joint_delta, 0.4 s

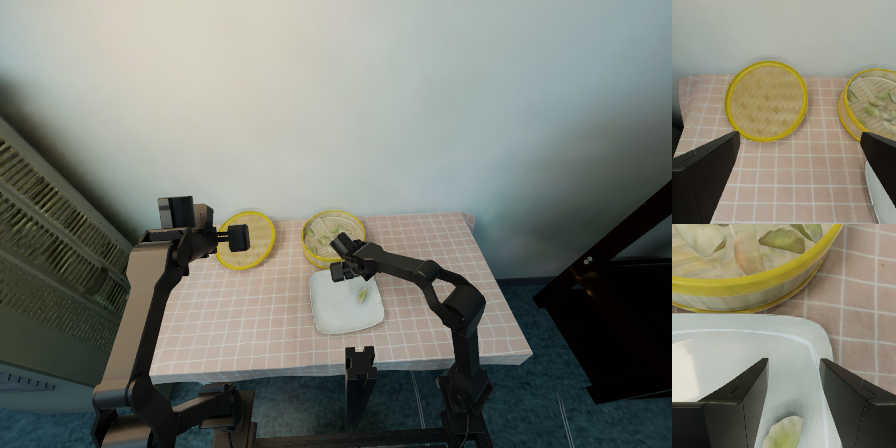R joints 38 114 80 -35 21 28, 386 -75 79, 48 -8 -88, 8 -99 14, 35. L joints 0 73 85 -53 1 0, 349 300 345, 75 -1 -66, 0 -100 2, 85. Camera -94 16 855, 67 -2 -74, -6 -100 -3

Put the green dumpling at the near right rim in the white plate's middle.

R471571670404496310499
